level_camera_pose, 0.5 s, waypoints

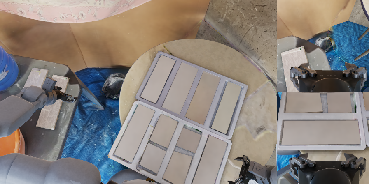R 427 1147 64, -30 94 16, 43 -1 90, 102. L -364 1162 455, 23 88 42, 86 2 -50, 102. Camera 1261, 0 93 37, 100 0 0
R607787266470594516543499590102 L409790364523588542586502450102

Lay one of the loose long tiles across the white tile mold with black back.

R603789259469594515543499591102 L386802359511587548597501477102
